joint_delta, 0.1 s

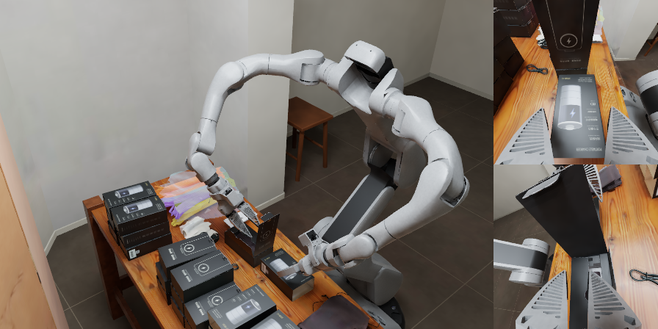R joints 44 -40 -139 -81 64 -4 58, 384 -103 118, -38 51 -77, 92 8 -39, 38. L joints -48 66 149 -109 -43 -8 -24, 363 110 96, 2 -66 -75, -100 -4 0, 113. Base. Head 0 49. Camera 1181 1017 1353, -47 -68 -56, -83 57 0

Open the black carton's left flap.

R496500500501499502497501 L500500500500500500500501 B500500500 E500499
